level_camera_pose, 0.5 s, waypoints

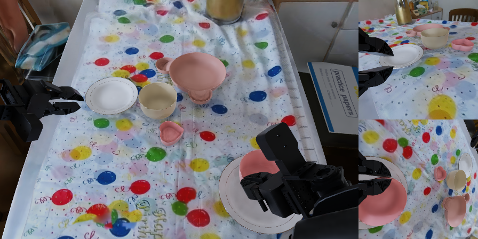R 148 605 326, -35 78 52, 79 -5 62, 3. L -273 636 589, 62 59 51, -49 81 -33, 22. Camera 699, 0 77 64, 100 0 0
R537651332465578552579495562003 L432659397562559551451581467022

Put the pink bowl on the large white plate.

R537654329465578552579495561000
